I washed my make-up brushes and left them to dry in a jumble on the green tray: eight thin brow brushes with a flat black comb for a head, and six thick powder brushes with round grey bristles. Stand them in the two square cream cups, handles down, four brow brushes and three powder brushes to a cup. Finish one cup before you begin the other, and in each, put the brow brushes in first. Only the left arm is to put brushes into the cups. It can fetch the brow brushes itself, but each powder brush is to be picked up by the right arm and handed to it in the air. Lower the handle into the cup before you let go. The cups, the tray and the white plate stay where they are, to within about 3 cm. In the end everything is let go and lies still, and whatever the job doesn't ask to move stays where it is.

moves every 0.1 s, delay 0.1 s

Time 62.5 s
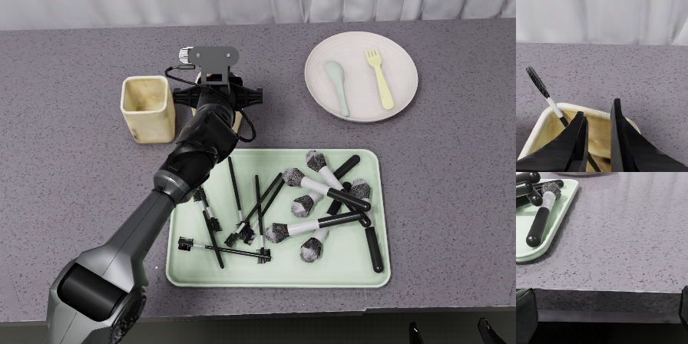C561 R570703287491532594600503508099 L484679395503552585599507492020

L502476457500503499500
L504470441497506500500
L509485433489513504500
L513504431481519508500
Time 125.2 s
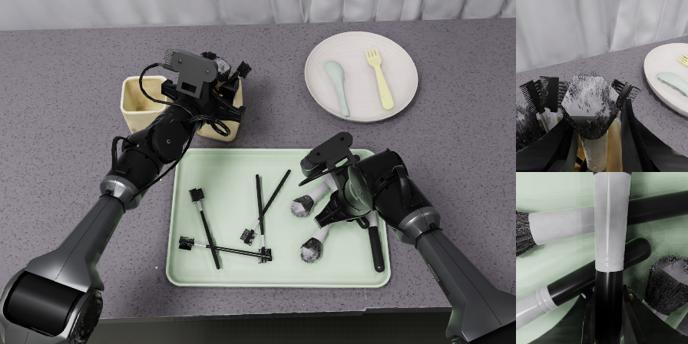C561 R538700339496597523583490555017 L487678393542540581588505453035

R500468499 L489488477
R486460504511498508490 L487479469502500498500
R471457508521497515490 L486474463502500497500
R457457512529496522490 L491471458502502495500
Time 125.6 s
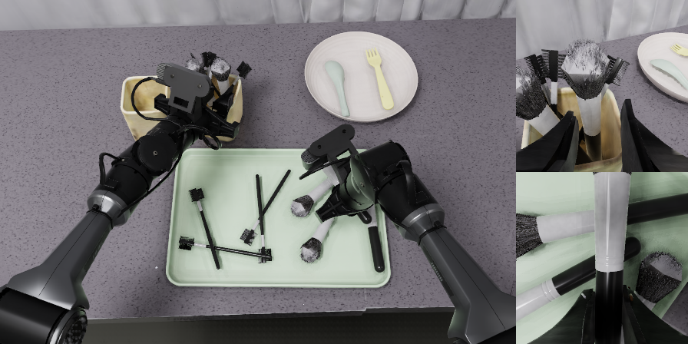C561 R537692340493596529583490554017 L484674383543540581588504452035

R448458515532496525490 L497471457501504493500
R446457515533497527490 L505471457500507491510
R447454515533497528490 L512473457499509489510
R451449514534498530490 L519475456498512488505
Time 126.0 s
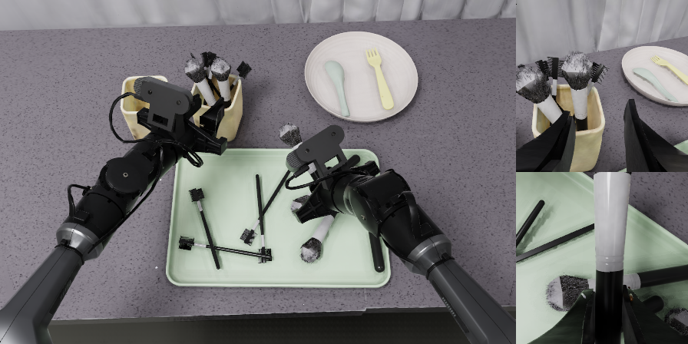C561 R523687342471579554582492556017 L482663370548534581587498450044

R453444512534498531490 L524475455498514487500
R456439508535499532490 L529475454498517485500
R460435505535499532490 L533476454498519484500
R469438502532499528490 L532481461497518486500
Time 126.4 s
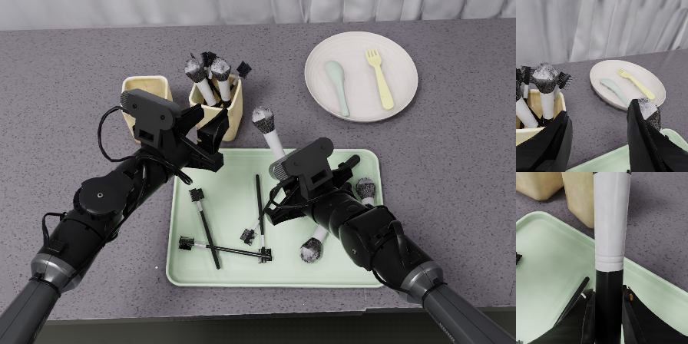C561 R508680344450546574583500556017 L486652356560525576580485441045

R476442500528499525490 L531486466497517487500
R484450499522498518490 L526492475497515490500
R489457499518499514490 L522497481497513492500
R493464500513499511490 L519500486497511495500
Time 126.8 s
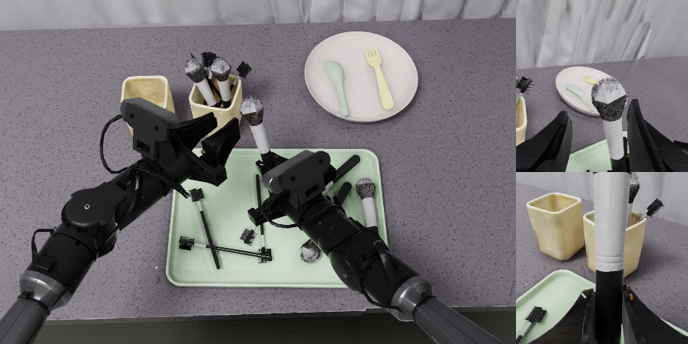C561 R504675344444527578582501558017 L490648351568520571574479436045

R495468500511500509490 L516501488498509496500
R496471501509500508490 L515502490498508496500
R496472501509500507490 L515502490498508496500
R497472501509500507490 L515502491498508497500
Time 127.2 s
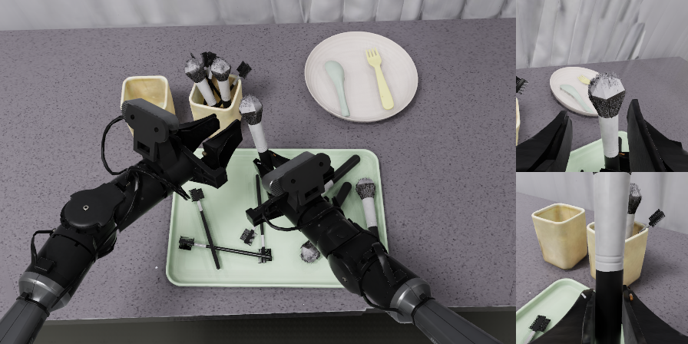C561 R503674344444526579582502558017 L490648350568520571573479436045

R497472501508500507490 L515502491498508497500
R498474501508500506490 L513502492498508497500
R498478501506500505490 L510502494498506498500
R499482501505500504490 L507503497498504499500
